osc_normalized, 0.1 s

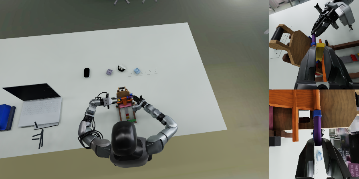R 360 -49 99, 69 66 -29, 39 0 92, 12. L 321 69 166, 16 -93 -34, -95 -5 -32, 12. Camera 24 -35 1083, 38 -3 -93, -7 -100 0

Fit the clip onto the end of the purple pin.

[0.000, 0.000, 0.000, 0.000, 0.000, 0.000, 1.00, 0.011, -0.009, -0.013, -0.027, 0.009, 0.008, 1.00]
